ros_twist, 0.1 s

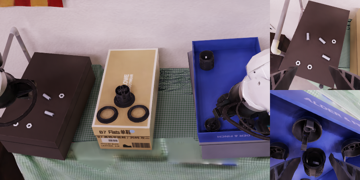R 577 -48 157, 40 24 -88, -49 87 1, 53. L 537 442 233, 46 9 -88, 18 -98 0, 57. Camera -2 3 957, 61 18 -78, 11 -98 -14

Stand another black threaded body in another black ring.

right_twist: {linear: {x: 0.008, y: 0.004, z: -0.034}, angular: {x: -0.05, y: 0.01, z: 0.01}}
right_gripper: {position: 0.053}
left_twist: {linear: {x: 0.000, y: 0.000, z: 0.000}, angular: {x: 0.00, y: 0.00, z: 0.00}}
left_gripper: {position: 0.058}
